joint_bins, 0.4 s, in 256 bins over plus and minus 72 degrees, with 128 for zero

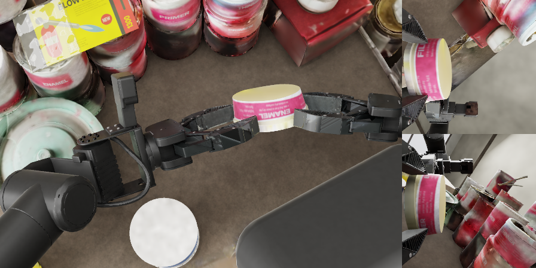R joints 34 -35 -4 -112 -65 26 40, 314 -152 193, 53 83 -16, 43 -42 -80, 81. L joints -43 41 -83 -91 87 16 -34, 331 -76 190, -2 -98 -17, -58 -13 80, 79. Camera 105 100 1107, 24 -10 -96, -40 -92 0

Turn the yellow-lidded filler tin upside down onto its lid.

120 121 132 124 145 130 129 167 115 126 123 132 108 131 118 176
